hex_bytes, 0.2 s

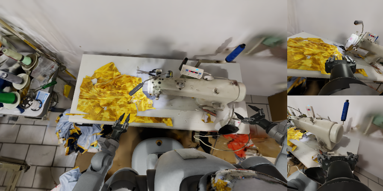R 597 881 200, -35 59 72, 90 1 43, 102. L -105 896 165, 33 36 87, 91 -38 -19, 35. Camera 1009, 0 95 31, 100 0 0

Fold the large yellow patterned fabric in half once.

80080080080080080000090B7AA724800800800A71
